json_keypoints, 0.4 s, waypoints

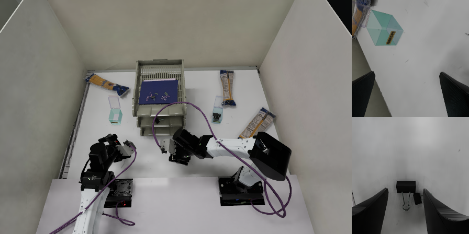R 135 -12 47, 8 58 -81, 99 -10 3, 46. L 208 294 89, 86 -22 -46, -51 -42 -75, 85. Camera -169 -6 968, 50 0 -86, -2 -100 -1
{"right": {"points": [125.1, -81.8, 144.4, 102.0, -9.0, 46.2, 167.3, -15.7, 47.9]}, "left": {"points": [105.1, 319.4, 144.5, 181.4, 271.5, 49.3, 235.1, 315.5, 128.3]}}

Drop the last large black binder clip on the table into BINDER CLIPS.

{"right": {"points": [129.7, -74.1, 122.8, 102.5, -9.5, 19.9, 168.4, -16.1, 19.6]}, "left": {"points": [105.2, 319.4, 144.6, 181.4, 271.4, 49.5, 235.1, 315.4, 128.5]}}
